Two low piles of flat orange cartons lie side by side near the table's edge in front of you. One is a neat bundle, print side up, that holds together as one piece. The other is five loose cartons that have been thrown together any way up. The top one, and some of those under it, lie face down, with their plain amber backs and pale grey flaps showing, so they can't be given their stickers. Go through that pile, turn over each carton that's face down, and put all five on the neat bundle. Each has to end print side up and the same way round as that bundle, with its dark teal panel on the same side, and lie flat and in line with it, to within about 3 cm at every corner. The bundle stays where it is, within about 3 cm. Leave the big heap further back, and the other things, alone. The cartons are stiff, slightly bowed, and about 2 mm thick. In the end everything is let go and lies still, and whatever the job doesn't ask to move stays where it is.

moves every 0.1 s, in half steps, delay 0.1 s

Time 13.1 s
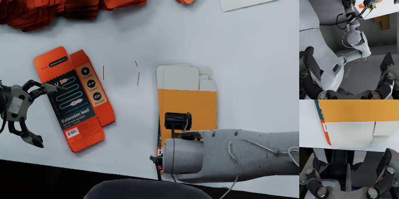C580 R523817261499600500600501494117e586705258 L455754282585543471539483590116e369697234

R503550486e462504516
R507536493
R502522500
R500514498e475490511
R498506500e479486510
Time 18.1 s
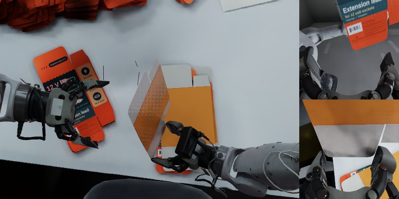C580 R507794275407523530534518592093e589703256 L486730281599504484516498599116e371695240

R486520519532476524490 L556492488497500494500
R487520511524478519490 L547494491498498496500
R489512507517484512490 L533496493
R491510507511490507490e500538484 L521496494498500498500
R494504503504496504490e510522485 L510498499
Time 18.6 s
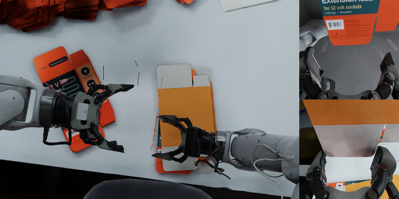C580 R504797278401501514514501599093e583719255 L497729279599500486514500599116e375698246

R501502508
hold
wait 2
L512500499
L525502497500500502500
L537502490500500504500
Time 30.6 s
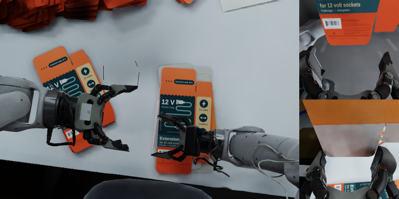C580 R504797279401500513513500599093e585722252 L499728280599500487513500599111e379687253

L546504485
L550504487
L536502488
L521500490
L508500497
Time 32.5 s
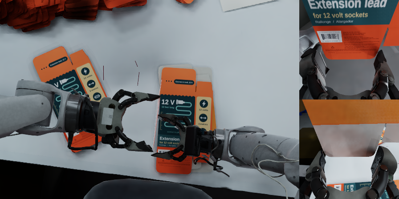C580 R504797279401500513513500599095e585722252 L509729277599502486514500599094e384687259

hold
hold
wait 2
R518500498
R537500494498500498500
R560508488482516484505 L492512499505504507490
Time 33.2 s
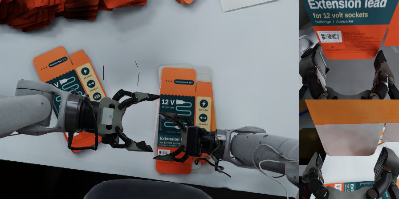C580 R505797278401499513513500599107e585722252 L509729277599502486514500599094e384687259

R570510485465532472505e596434468 L486522500509508511490
R562506483457538465500e601422459 L467548505518514524490
R549498489455542465500 L453568503526520535490
R536496488455542465500 L445578506530520541490
R532500483455542465500 L443580506532522542490
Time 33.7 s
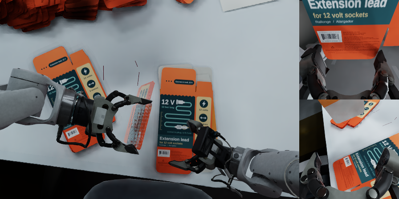C580 R520802274413536535545523586112e604706245 L502741276594524475528489595094e383684258

R524504482457540465500 L441582506532524542490
R520508482457538465500 L443586504532524544490
R512510483455538467500e507476493 L443590502532524544490e509498509
R507510487455538467500e498490502 L443592502530526541490e513502513
R502512486457540467500 L445596502530524541490
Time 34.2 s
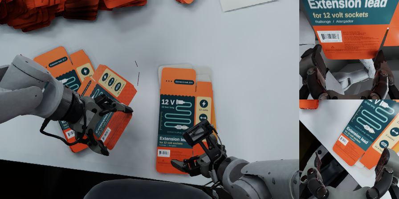C580 R528807270448577538581530550112e608696243 L487764276569565470555480581093e385681260

R498516486457538465500 L444604500530524543490
R492520481455536467500 L442608494530526543490
R493522487457536467500 L443612492530528543490
R493522491465530470500 L447614492526526539490
R491520493471526475500 L449612490524524539490
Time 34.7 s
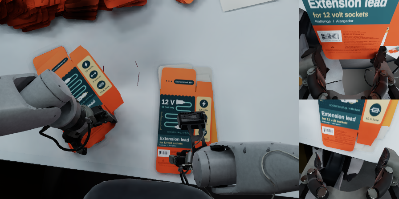C580 R531813266488598514599511507112e599699251 L472791277533593481578485560093e393683267

R492514495478518484500 L452606495522520535490
R492508499487510491500e455488527 L458600494521518530490
R498504500494504495500e463472524 L464592494517514526490
R501500506 L473584491512512521490
R503500506 L485566494507508513490
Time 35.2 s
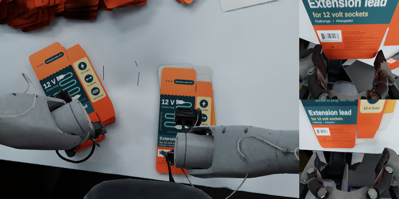C580 R530815264500600500600500494112e589700257 L461816277504600497589498545093e406692274

Re479474512 L492554497
Re470468515 L496536500e504532496
R504498504 L496524498e498524496
L500510500
Re487486507
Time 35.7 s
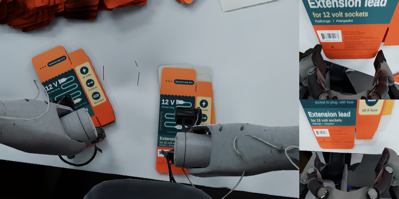C580 R530815264500600500600500495112e585696259 L460826276500600499590500543093e410700275

Re487486507
hold
hold
hold
hold
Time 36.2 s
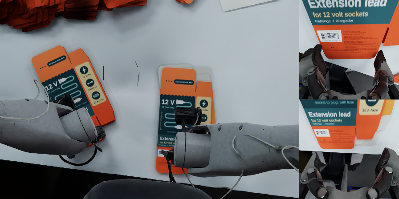C580 R530815265500600500600500494112e584695259 L460826277500600499590500543093e410700275

hold
hold
hold
R492510495 L500500500500500500515
R483520490 L500500500500500500515
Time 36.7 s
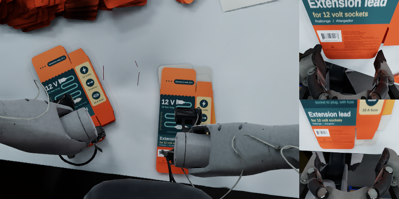C580 R530815264500600500600500494112e584694260 L460826277500600499590500543093e410700275

R470534481502502500500 L498486500500500500514
R462544478e452534513 L498474500500500500505
R463546474502502500500e446530514 L471454523502508500505
R470544481 L445444546506514501500
R480536484 L414446573510518503500
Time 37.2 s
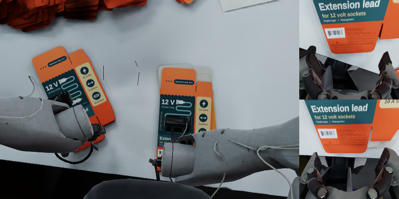C580 R522824260500600503600500493112e576702262 L457820279500600500592500539111e407695274

R489530491 L403454578508524503500
R498520500e477504504 L392460587510524503500
R500514500e479494506 L390462591512524503500
R502506504 L388462586510524503500e459464467
R502502504 L390462587510524503500e461474468
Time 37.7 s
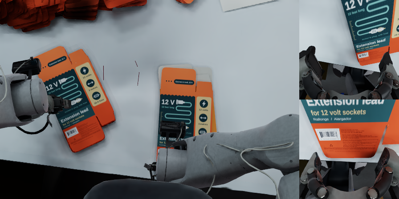C580 R520830258500600502600500493112e570705263 L435810297500600507598499519112e398681270

R502500504502500500470 L403468576510518503500
R500500502500500500470 L419472564508516503500
R500500500500500500480e487488505 L445482542506510501500
R500500502500500500489e485488504 L461488528504506502500
R502500504502500500489 L483496508
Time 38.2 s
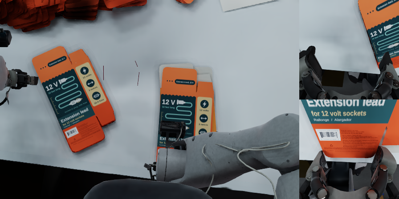C580 R520830258500600503600500493094e569704263 L413803315500599514600500501112e392676265

R500500502500500500489 L494498503
hold
hold
hold
hold
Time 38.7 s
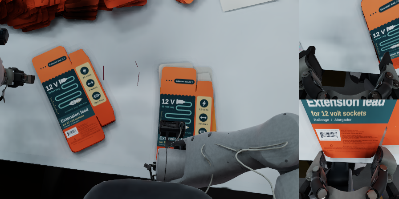C580 R520830259500600503600500493094e568704263 L412803316499599515600501500112e392675264

hold
R502488500
R502478500
R483452504500496500490
R465434508500492500490
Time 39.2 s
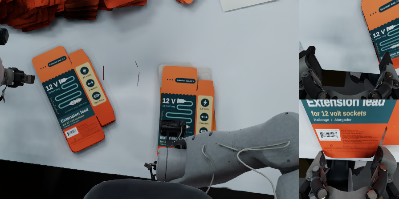C580 R520827259501600503600499493094e567701264 L412803316499599514600501500112e392675264

R421446522500482502490
R392468531498474502490
R371482540498470502490e385490504
R369488542498470502490e382498495
R367490542500468500490
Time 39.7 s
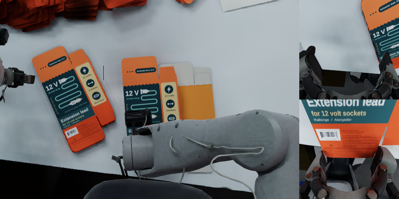C580 R499818265500600499599500511094e552696265 L412803316500599514600501500112e392675264

R367492538500468500490
R372496534500470502490e401538469
R378498535500472500490e435580467
R395514523498478502490
R404528510494486503490
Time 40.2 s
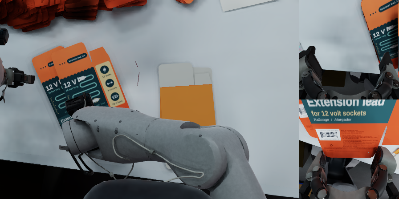C580 R469816276502600500592499539093e529705258 L412803316500599514600501500112e392675264

R444544498494496503490e477646429
R473556491492502501490e480628425
R495556487492506497490e483600436
R506548481490508497490e487570448
R501530476490506501490
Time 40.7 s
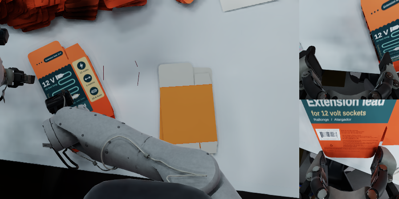C580 R460823279501600501590499545094e525728248 L412803316500599514600501500112e392675264

R494512483494504501490
R497502494
R496500496e502496504
Re501492506
hold
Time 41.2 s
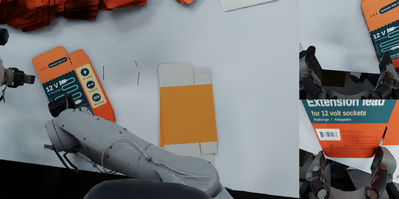C580 R460825276500600497591501542094e524733244 L412803316500599514600501500112e392675264

hold
R497500494
hold
hold
hold
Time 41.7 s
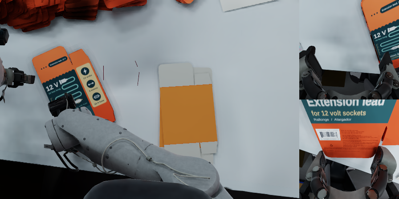C580 R460825277500600498591501542094e524733244 L412803316500599514600501500112e392675264

R498500500500498500515
R498500500500498500515
R498500498498500500512
R500500500
hold
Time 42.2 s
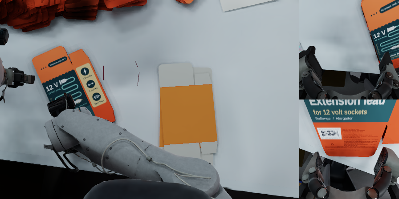C580 R460825277500600497590501543107e524733243 L412803316500599514600501500112e392675264

hold
hold
R500488500
R500474500
R514442502502502500505
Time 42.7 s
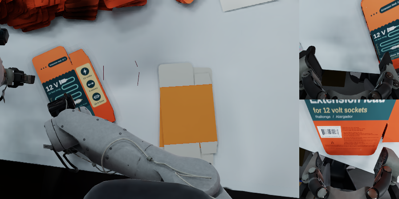C580 R460825276501600496590501543107e524734243 L412803316500599514600501500112e392675264

R530420501502506500505
R579446498504514500500
R620480491504522500500
R647506484502526500500
R647510484502528500500
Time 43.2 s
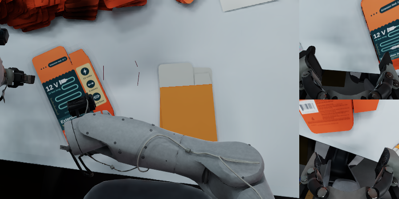C580 R476812274501600499595500532112e548735250 L412803316500599514600501500112e392675264

R644518471495528510500e644576413
R593516480495516506500
R535506494
hold
hold
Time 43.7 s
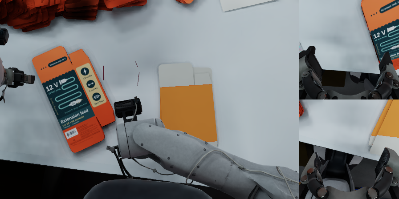C580 R498815270497600498598503520112e570747239 L412803316500599514600501500112e392675264

hold
R500498500502500500496
hold
hold
hold
hold
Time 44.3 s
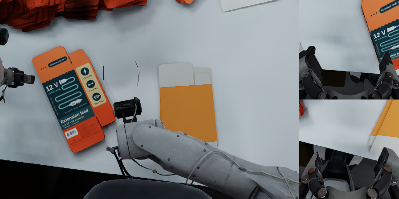C580 R497814270497600498598503520109e570747239 L412803316500599514600501500112e392675264

hold
R500488500
R500476502500498504500
R500482504
R500494504
R500498500
hold
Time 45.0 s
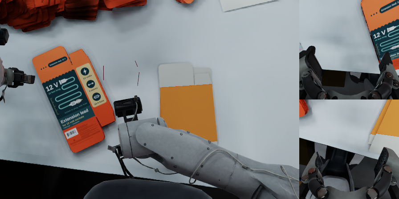C580 R497812271495600498598505521109e572745240 L412803316500599514600501500112e392675264

hold
Re500496504
R496498500500498500500e501494506
R494498499502494502500e503488510
R490496499504492504500e506484515
R492496499504490504500e510480517
R492498497504488504500e510476521
R492498497504486504500e512472523
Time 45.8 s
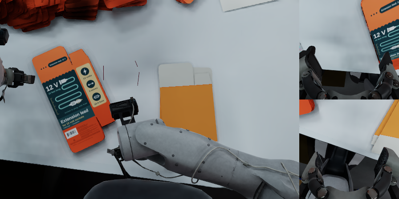C580 R495811270492600499596508526109e573742243 L412803316500599514600501500112e392675264

R497498494504488504500e512468523
R499500492504490504500e515464526
R505502490502490502500e515460526
R511504491502492502500e515458526
R517504490502494502500e518454524
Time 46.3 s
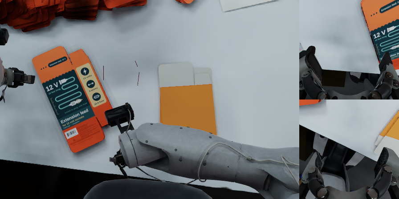C580 R494811267488599499593512534109e576735249 L412803316500599514600501500112e392675264

R525506489e518452522
R531508491500500498500e518452522
R537510494498504498500e516450520
R545510497498508496500e518448518
R552510500501510494500e519450514
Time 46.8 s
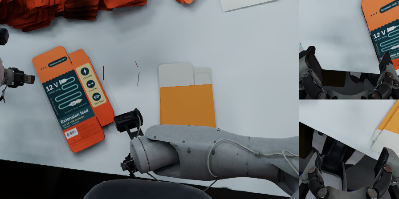C580 R500813263486599497593514533109e581722254 L412803316500599514600501500112e392675264

R556508502501512494500e517450512
R560508504501516492500e517452510
R562506507501516490500e515454508
R562506507501516490500e513458505
R559504508503516490500e512462503
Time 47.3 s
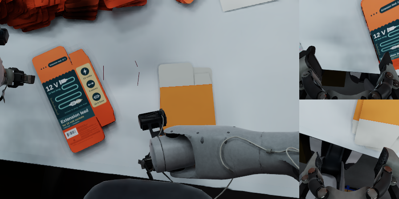C580 R513815263492600498598508520109e585710257 L412803316500599514600501500112e392675264

R555502510503516490500e512466503
R548500507503514492500e510470501
R539500508503512494500e508476501
R532500505501508494500e506482501
R520500504e502490500
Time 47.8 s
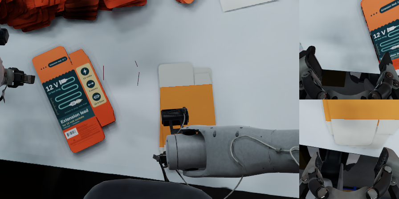C580 R524816264498600500600502508109e587703257 L412803316500599514600501500112e392675264

R508500503e502496500
hold
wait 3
R500516496500502500504
R501530492
R501548488
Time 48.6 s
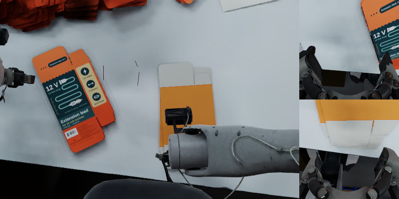C580 R527817265500600500600500506110e587703258 L412803316500599514600501500112e392675264

R500560486500500502500e466516512
R502552486e462506514
R507538495
R502522502
R500516498
